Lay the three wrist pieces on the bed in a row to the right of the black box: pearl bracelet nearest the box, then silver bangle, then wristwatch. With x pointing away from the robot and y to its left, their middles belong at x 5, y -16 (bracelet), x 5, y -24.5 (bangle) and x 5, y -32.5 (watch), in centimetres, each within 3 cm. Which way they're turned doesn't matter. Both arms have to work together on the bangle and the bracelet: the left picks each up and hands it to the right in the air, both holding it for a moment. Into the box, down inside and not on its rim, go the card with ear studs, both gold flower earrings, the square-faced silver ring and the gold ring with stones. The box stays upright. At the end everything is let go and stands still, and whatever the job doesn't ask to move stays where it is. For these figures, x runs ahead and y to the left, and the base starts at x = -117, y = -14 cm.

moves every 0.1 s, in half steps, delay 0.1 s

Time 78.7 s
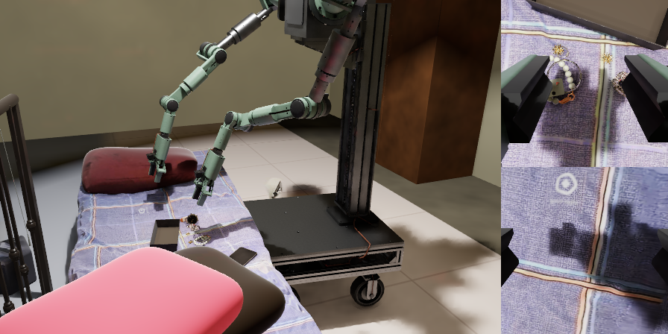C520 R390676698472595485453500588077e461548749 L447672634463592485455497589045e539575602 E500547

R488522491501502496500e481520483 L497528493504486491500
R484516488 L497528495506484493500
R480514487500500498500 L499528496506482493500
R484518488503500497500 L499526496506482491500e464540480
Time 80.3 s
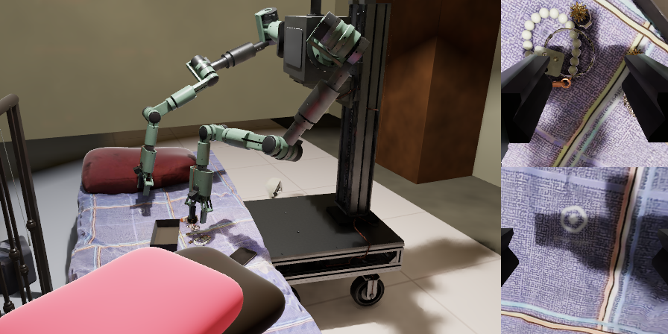C520 R380689689480597489453500588077e452572741 L446691630491599489419499559045e516605592 E500547

R491512496503500497500 L498514498503492497500
R489512493 L501516496503492497500e480542479
R489514493 L500516498503492497500e477542476
R489512493 L500510500
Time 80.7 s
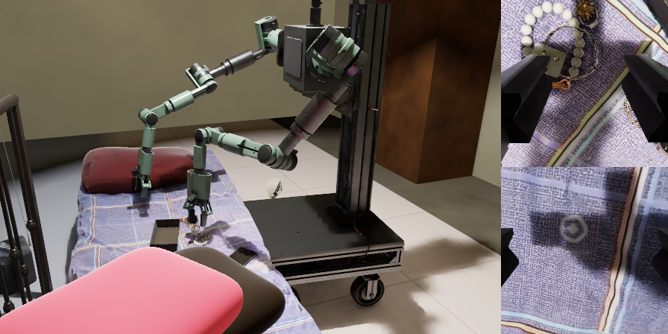C520 R378690688480598490453500588077e450579743 L446693630494599490416500554045e513611590 E500547

R491512496503500497500 L498504500
R493512496
R493510496 L500504500e480544481
R493508494501502496500 Le478540481
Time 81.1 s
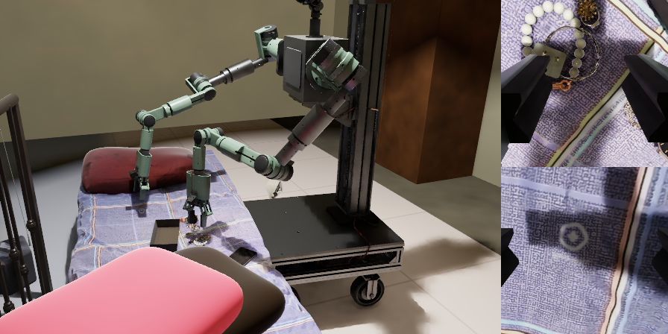C520 R376692687481598491453499588077e449587743 L446694630495599491415500553045e510619589 E500547

R493510496 L498504498
R495510497 L500504500
R495510497 L500504500
R495508497502500498500 L500504500e478540487
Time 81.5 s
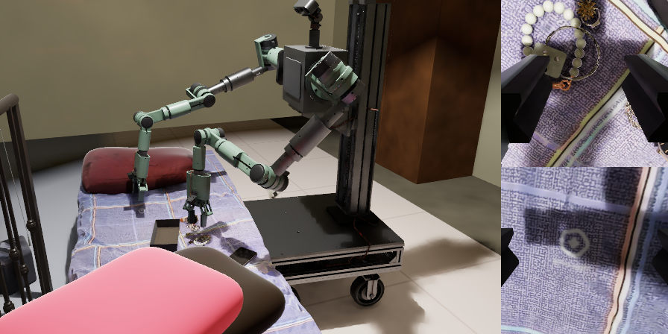C520 R375693686482598491454500589077e448595743 L446694629495599491415500553045e507626586 E500547

R497508497 L500504500e474536486
R495508497 L498504500
R495508495501500496500 L498504500
R495510495
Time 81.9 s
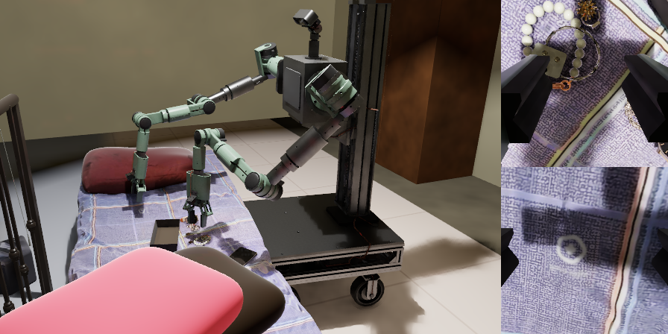C520 R373694686483598492454500589077e448604741 L446694629495599491415500553045e502634585 E500547

R497508495
R498502498 L500500502
R498500498 L500498502e487498487
Le491490486
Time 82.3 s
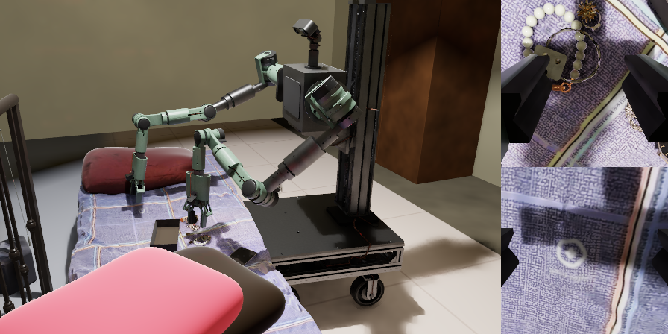C520 R373694686483598492454500589077e450609738 L446694629495599491415500553045e500638585 E500547

hold
hold
hold
R500500500500500500500 L496512499503502495500e498498500
L487536501510504484500e493494505
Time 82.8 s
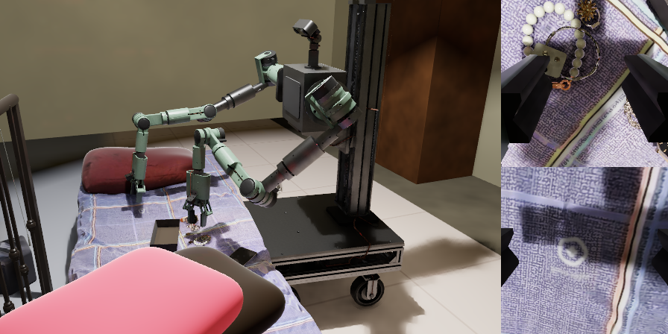C520 R373694686484598492454500589077e450608738 L446694629495600491416501554045e499637584 E500547

L483550502515504477500e490492510
L488538506514502483500e490492510
L495518503506500493500e495496503
L500504502
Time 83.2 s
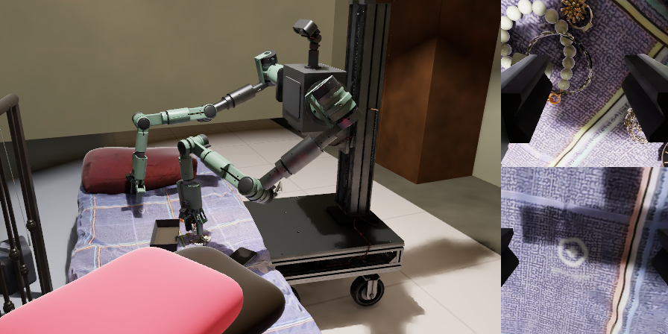C520 R373694686483598492454500589077e450608738 L444702630508600500417506556045e497636585 E500547

hold
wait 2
R500502500500500500495 L502504500500500500495
R500502500500500500495 L502506500500500500495
R500500500500500500495 L502506500500500500492
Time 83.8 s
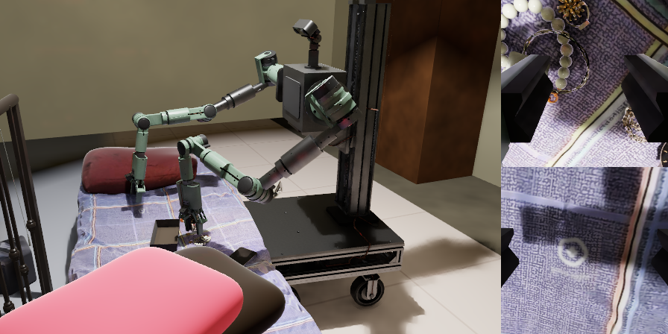C520 R373694686483598492454500589075e450608738 L443702630508600500418506556042e497636585 E500547

R500500500500500500492 L502506500500500500492
R500502500500500500492 L502506500500500500492e494494490
R500500500500500500492 L502506500500500500492e494494488
R500500500500500500492 L500512498500500500492
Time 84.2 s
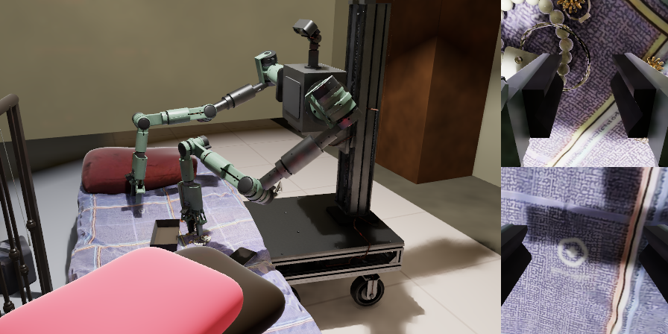C520 R373694686483598492454500589064e450608738 L444703631508600500418507556030e497636584 E500547

R500502500500500500492 L500514500500500500492
R500502500500500500492 L502512500500500500494
R500500500500500500492 L502508500
R500500500500500500492 L500508498
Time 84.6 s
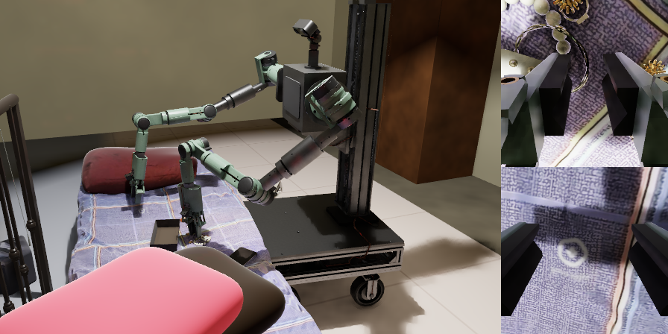C520 R373694686483598492454500589054e450608738 L444705631508600501418506556019e497636584 E500547

R500502500500500500492 L500508498e494494490
R500502500500500500494 L500504500500500500495e494492492
L500502500500500500495
L500502500500500500493
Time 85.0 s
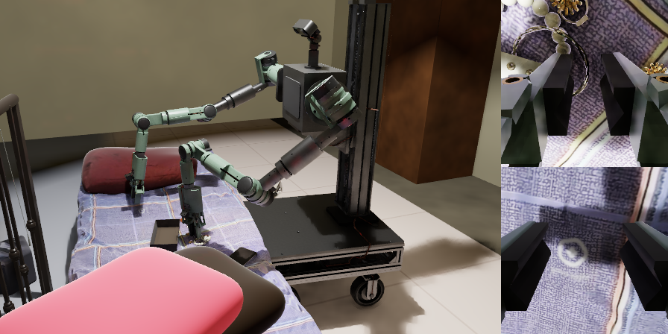C520 R373694686483598492454500589042e450608738 L444706631507600500418506557014e497635583 E500547

L500500500500500500494
L500502500500500500495
L500502500500500500495
hold
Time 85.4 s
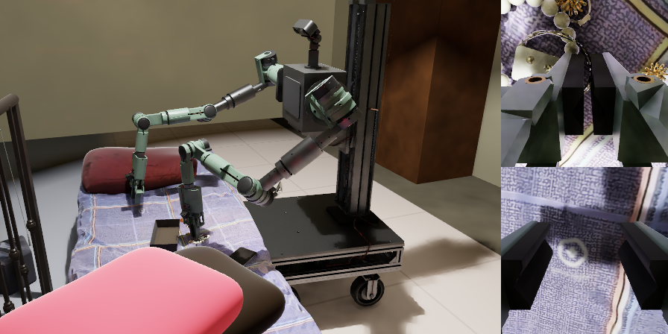C520 R373694686483598492454500589042e450608738 L444706631507600500418506557003e497635582 E500547

hold
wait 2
L500498500503500507506
L500494500503500513500
L502494498503500513500
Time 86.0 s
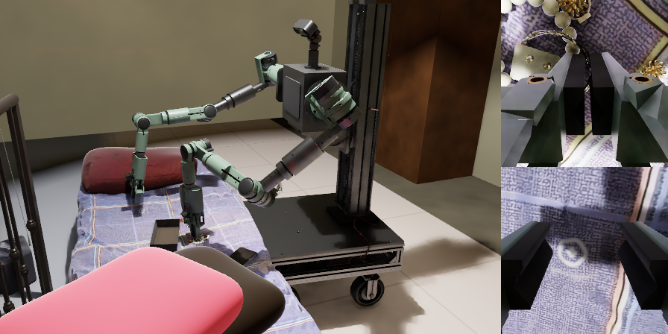C520 R373694686483598492454500589042e450608738 L444705631504600501418503557003e498636581 E500547

L502492498505500515500
L505496497502500509500
L510502494
L509500496
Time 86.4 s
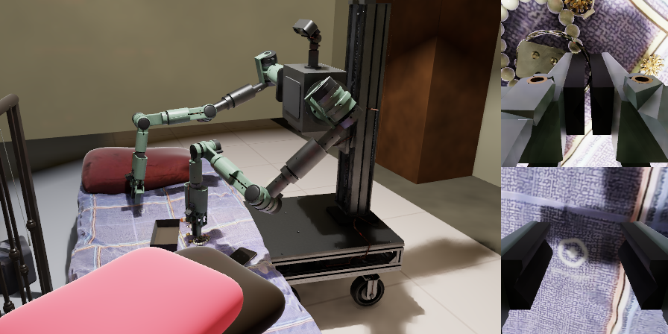C520 R373694686483598492454500589042e450608738 L445704631497600504418495557003e503640577 E500547

L509498498
L507496497
L505492497
L505490497
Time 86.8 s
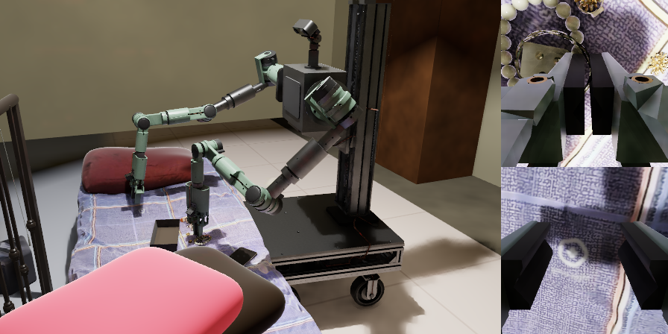C520 R373694686483598492454500589042e450608738 L447704630497600503418495557003e503640576 E500547

L504488499
L504488499
L507490497
L507490497
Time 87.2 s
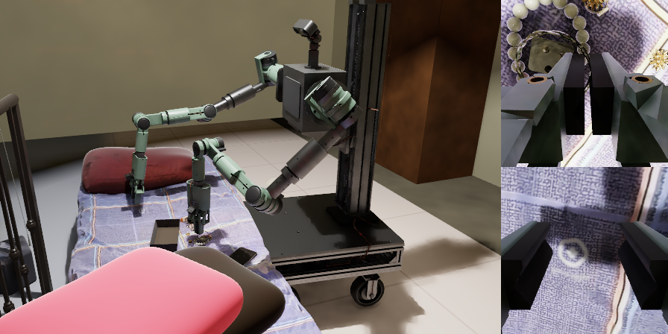C520 R373694686483598492454500589042e450608738 L448701629496600503418495557003e504640576 E500547

L507492497
L502492498
L500492498
L500492500
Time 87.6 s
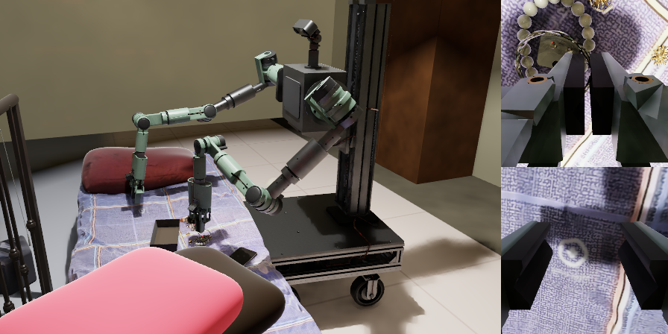C520 R373694686483598492454500589042e450608738 L449699629497600503418495557003e503640575 E500547

L500492500
L500492500
L500492500
L500492500
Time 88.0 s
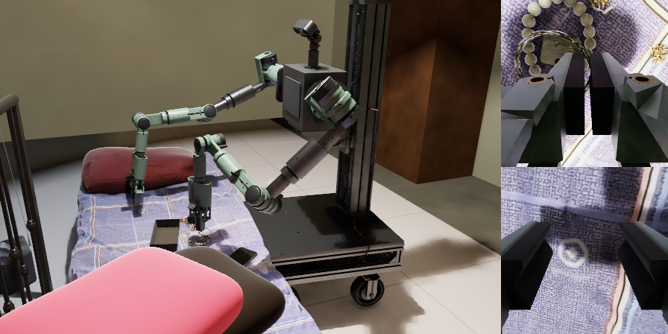C520 R373694686483598492454500589042e450608738 L449698629497600503418495557003e503640575 E500547

L500492500
L500494500
L500494500
L498492500
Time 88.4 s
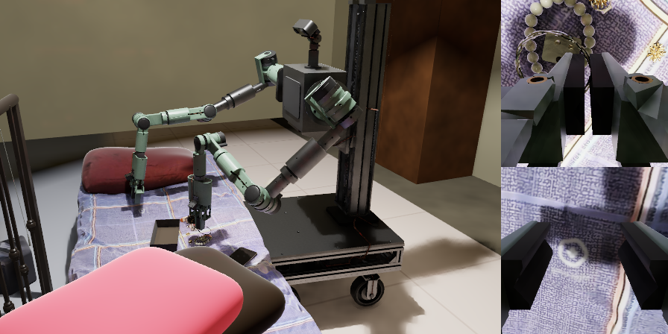C520 R373694686483598492454500589042e450608738 L449696629497600503418495557003e502639575 E500547

L498492500
L500494500
hold
hold
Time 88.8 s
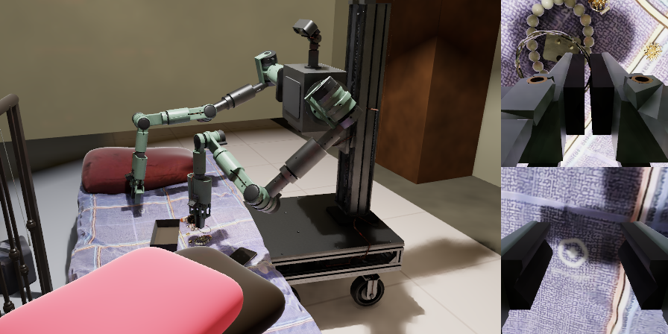C520 R373694686483598492454500589042e450608738 L449695629496600503418495557003e502639576 E500547

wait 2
L507500516506502499500e506508501
L525498561526510496500e523522509
L545486619548520494500e543540518
L557462656568524497500e563554529
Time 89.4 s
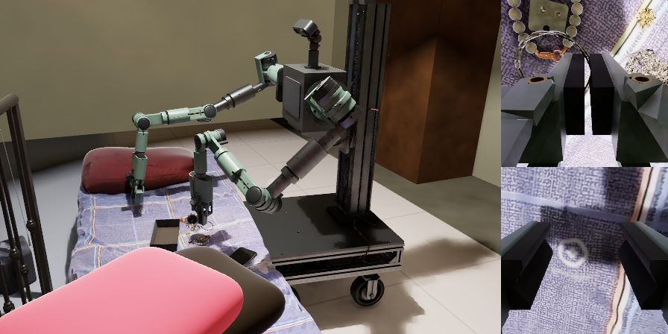C520 R373694686483598492454500589042e450608738 L454693642499598522422486561003e508644578 E500547

L558426669584524502500e582562537
L548386660594516511500e599566545
L525354625596504520500e609562551
L498340571593492525500e613552554
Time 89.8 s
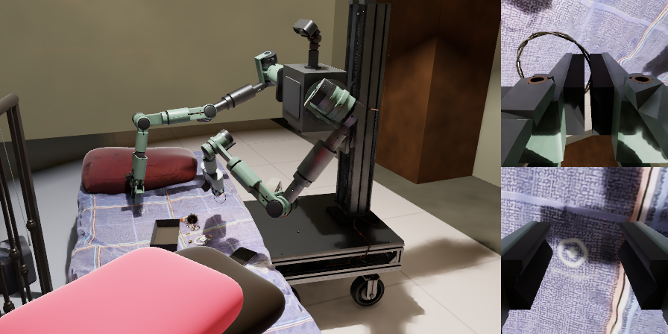C520 R373694686483598492454500589042e450608738 L463669676499562579435440546003e526656587 E500547

L476342517582480529500e611542554
L464362469568470527500e603530552
L464392443552466522500e592520545
L471428438537470517500e572512535
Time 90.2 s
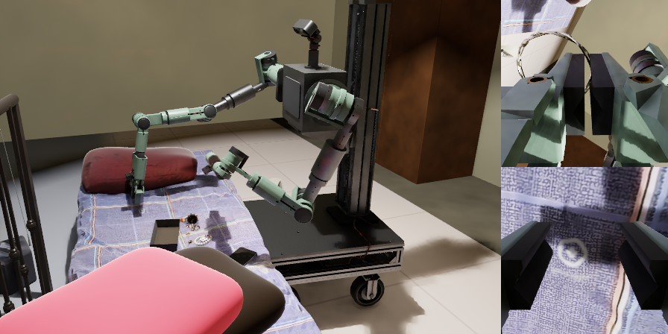C520 R373694686483598492454500589042e450608738 L457641674476515596446416500003e545663596 E500547

L483464455520480511500e544506522
L494490482506492501500e517502508
hold
hold
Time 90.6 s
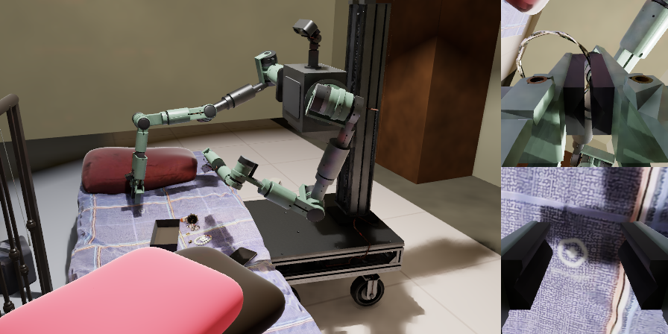C520 R373694686483598492454500589042e450608738 L454634667464501593453414483003e554664600 E500547

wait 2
R500500500498502500500e500504502
R498502500494508499500e501512506
R497502495488516497500e504520511
R497502495482522496500e507532516
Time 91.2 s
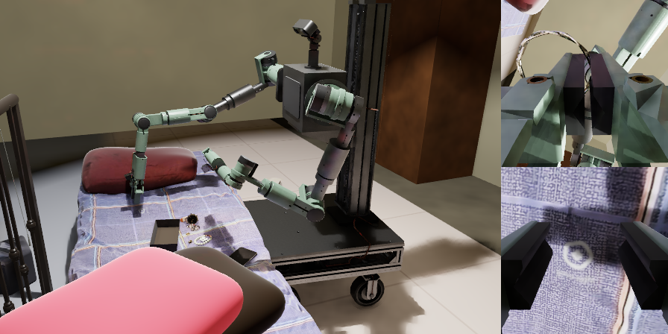C520 R373694685483598488459505591042e451611739 L454634667465501593453414483003e554664600 E500547

R497500495477526495500e511544523
R499496494471530493500e514550530
R500488492469532493500e517556535
R502478490465534492500e518558539
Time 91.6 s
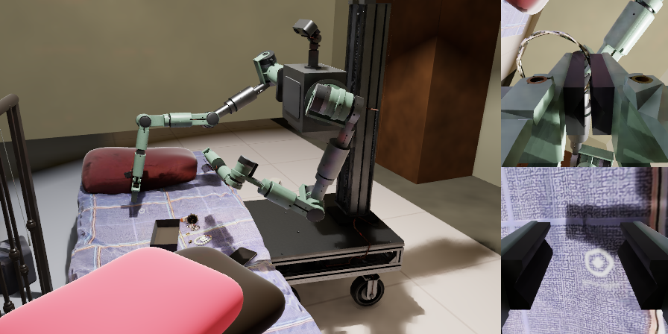C520 R372692683483595473478523595042e453619744 L454634667465501593453414483003e554664600 E500547

R511470488461532489500e525564543
R521462488459528489500e528564547
R534452487459526489500e536568551
R550444487458520486500e541566554
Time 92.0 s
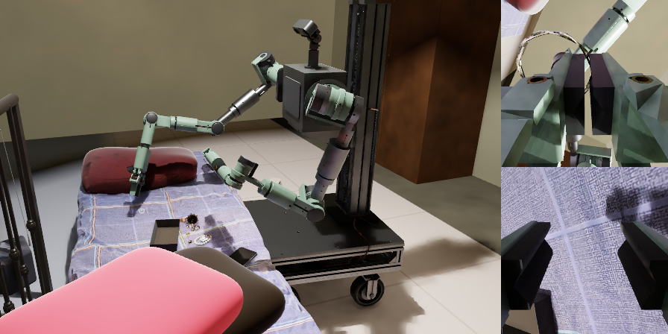C520 R376682679481583448507554584042e460634755 L454634667464501593453414483003e554664600 E500547

R568436489460514487500e545564555
R587428489460510487500e550562558
R607426489462502485500e552558559
R625428493465496484500e553550557
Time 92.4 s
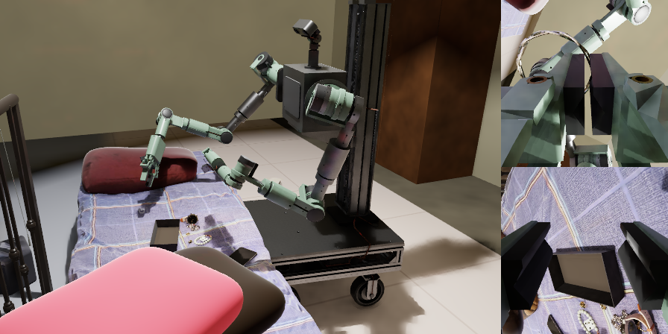C520 R391668676483568428519574565042e468645765 L454634667464501593453414483003e554664600 E500547

R638428496469492483500e553546557
R649434501473488482500e551540555
R651440505475484484500e552534551
R649446511481482485500e549530546
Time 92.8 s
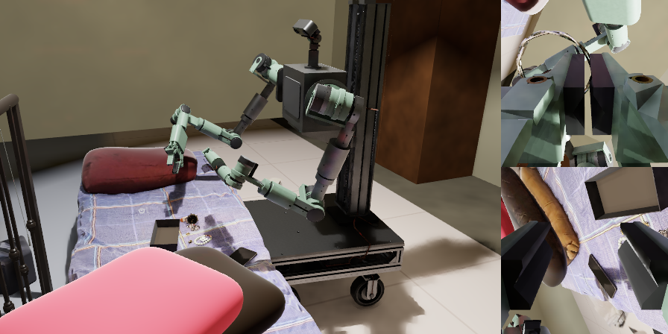C520 R425650676498548413526585546042e480655778 L454634667464501593453414483003e554664600 E500547

R641454513485482484500e542522540
R626460516489484487500e537518535
R603472517492486490500e531514527
R575482513494490492500e522510519
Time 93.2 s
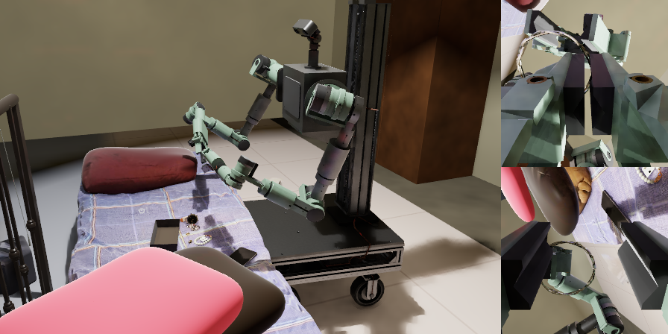C520 R453640679514539409529586542042e488659785 L454634667464501593453414483003e554664600 E500547

R543490508497494495500e513506513
R516496504e503502505
hold
hold
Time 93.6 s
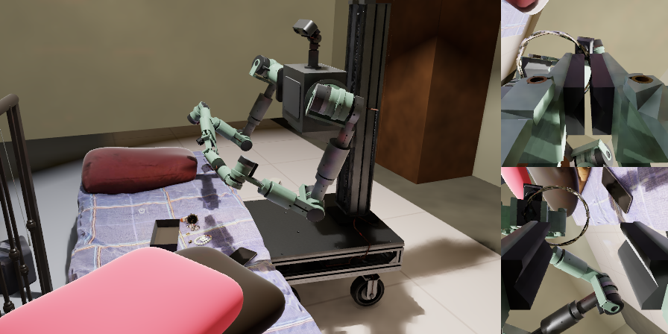C520 R458640680517538409530586541042e491660787 L454634667464501593453414483003e554664600 E500547

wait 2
R500506492493496494495
R499512485488490489495
R500508490492494492492
R500506490492494492492
R499510487490492492492
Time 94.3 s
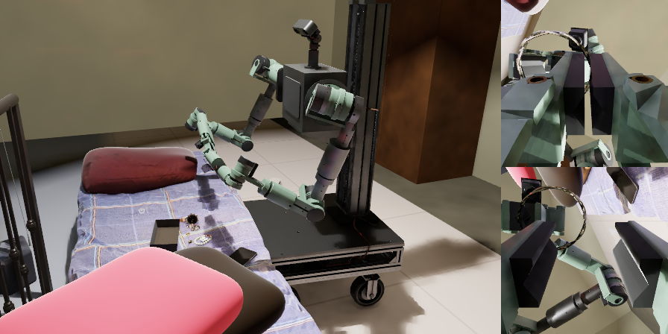C520 R458641678524531408533586538034e492661786 L454634667464501593453414483003e554664600 E500547

R498508489492494492492
R500506490492494492492
R498508489491494494492
R498506491493494494495
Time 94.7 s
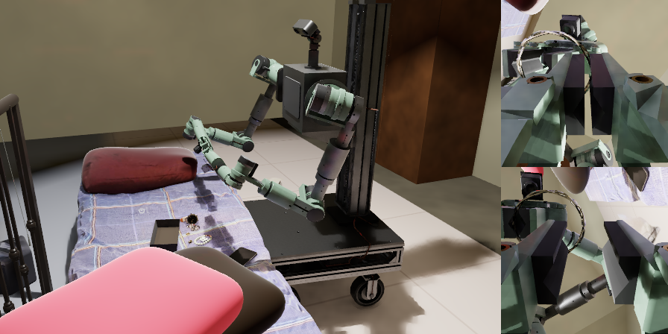C520 R458643675530523407536587533020e492661784 L454634667464501593453414483003e554664600 E500547

R499504494493494494500
R502504492
R504502491
R504502493
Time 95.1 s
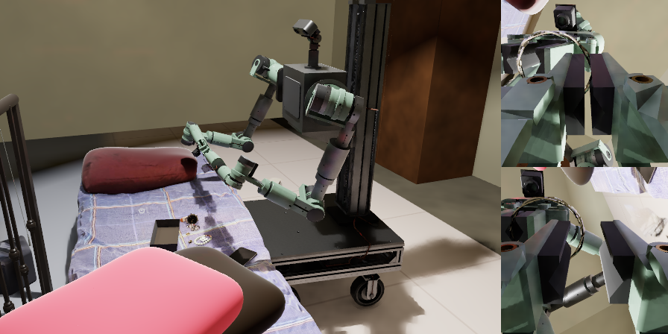C520 R458644674533519408538587531019e492661782 L454634667464501593453414483003e554664600 E500547

R501502494
R502502492
R504502493
R504502493
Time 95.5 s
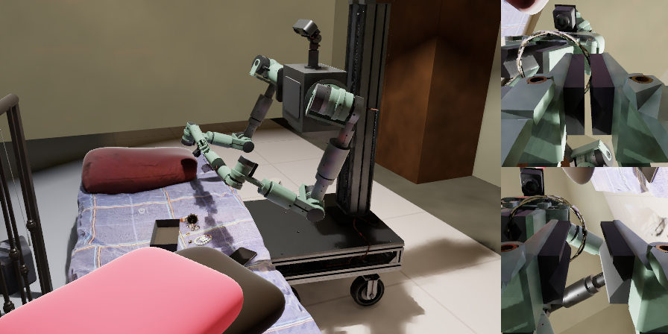C520 R459644672533519408538587531019e493661781 L454634667464501593453414483003e554664600 E500547

R501502494
R502502492
R502502492
R504502493
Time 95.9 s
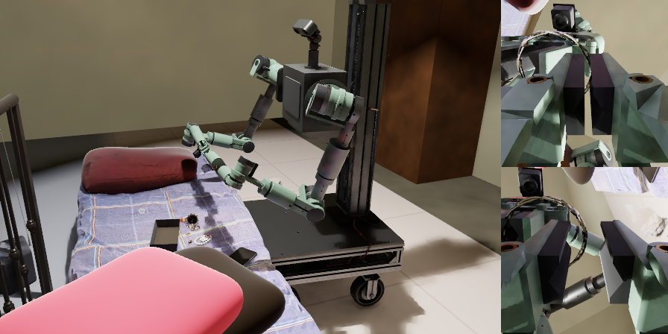C520 R459644671533519408538587531019e493661780 L454634667464501593453414483003e554664600 E500547

R504502493
R501502496500500500495
R500502500500500500495
R500500500500500500492
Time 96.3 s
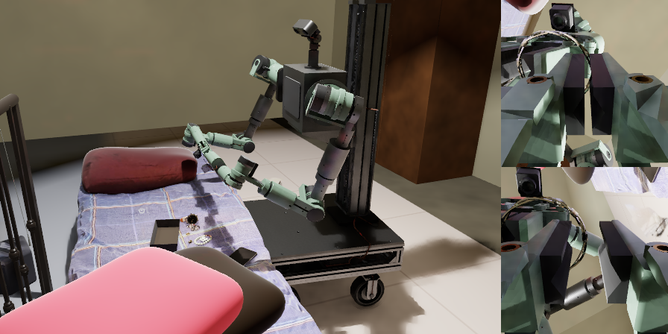C520 R459644670533519408538587531016e493661780 L454634667464501593453414483003e554664600 E500547

R500500500500500500494
R500502500500500500495
R500502500500500500495
R500500500500500500495
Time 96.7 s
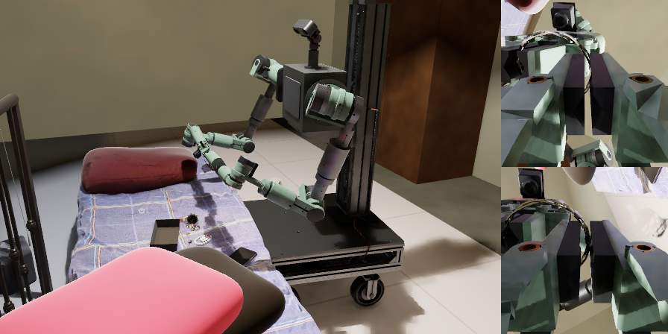C520 R459644670533518407538587531005e493661780 L454634667465501594453414483003e554664600 E500547

hold
hold
hold
R500502500500500500506
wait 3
L500502500500500500514
L500502498500500500511
L500500500500500500508
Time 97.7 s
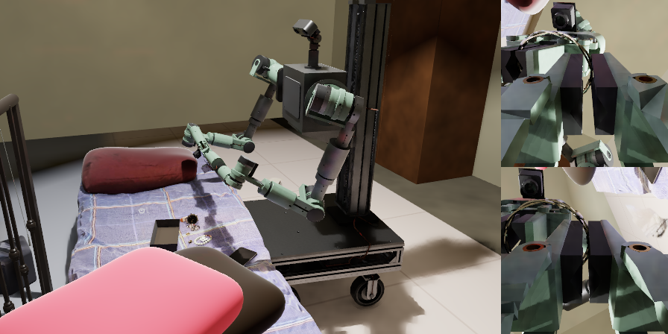C520 R459644670533518407538587531003e493661780 L454634667465501594453414483012e554664600 E500547

hold
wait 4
R498500508 L504502493
R497498514 L505500487
R495498513 L505500485e510504447
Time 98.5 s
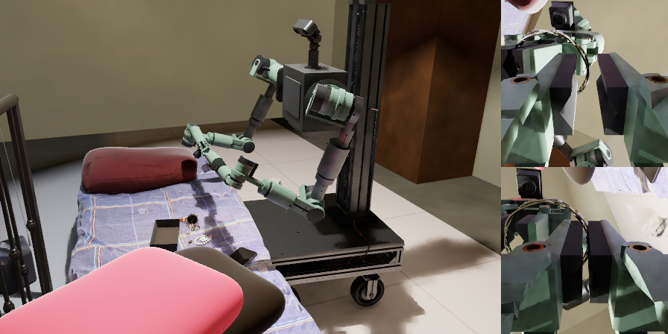C520 R459644670533519408538587531003e493661780 L454633666465501594453414483013e554664599 E500547

R496498507 L504502491e510504437
R498494508 L505498489500500500538
R496490509 L505490485500500500538
R495488511 L506486483500500500527e503498441
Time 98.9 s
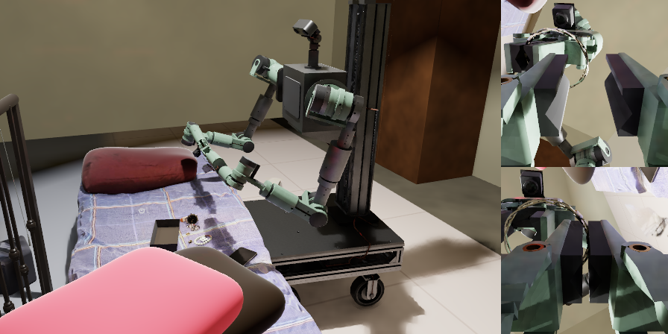C520 R458643673533519408538587531003e492660781 L455632663465500594453413483042e555665589 E500547

R495488511 L506486483500500500508e504498429
R496492507 L505496489
R499494506
R499494506 Le501496467
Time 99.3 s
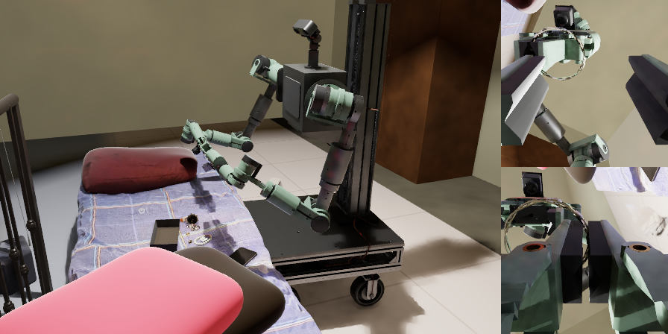C520 R458641675533519408538587531003e491660782 L456630661464501593453413483050e555664580 E500547

R497494505 Le501496459
R497496503
hold
hold
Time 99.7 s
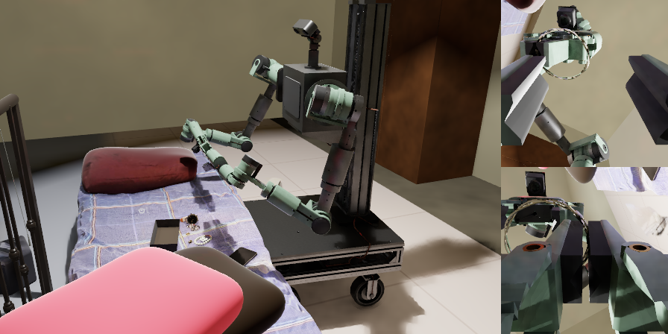C520 R457640675533519408538587531003e491660782 L456630661464501593453413483050e555664576 E500547

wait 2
L502514509493504505500e494500501
L510550527477512513500e476498499
L521594542454522522500e456494496
L526636539434532530500e436488494
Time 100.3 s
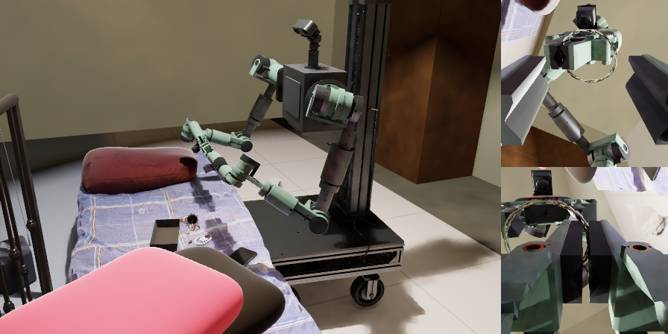C520 R457640675533519408538587531003e491660782 L459641666473515595461408503050e550663576 E500547

L525666518420542537500e419482494
L515680477411550541500e409476494
L499674430405554540500e405468495
L481648385402552535500e406464497
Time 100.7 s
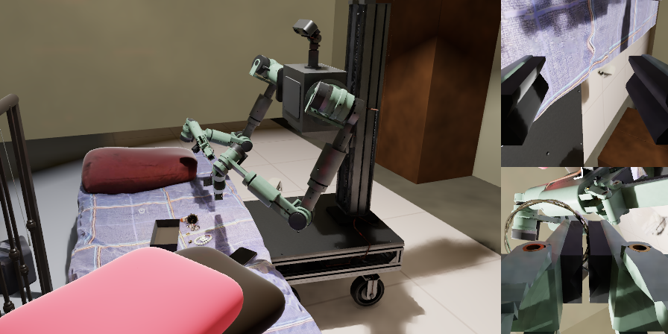C520 R457640675533519408538587531003e491660782 L463674664490562578496421562050e536659575 E500547

L465608355405550530500e412462501
L453566344415544524500e424462501
L453528354427534516500e436464500
L462502385444522510500e453472500
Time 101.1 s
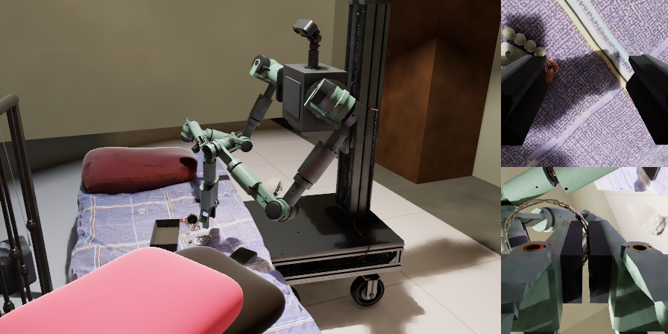C520 R457640675533519408538587531003e491660782 L456695634493597524536480591050e519651575 E500547

L474494433468512507500e473482500
L489498475489504502500e492494500
L497500495
hold
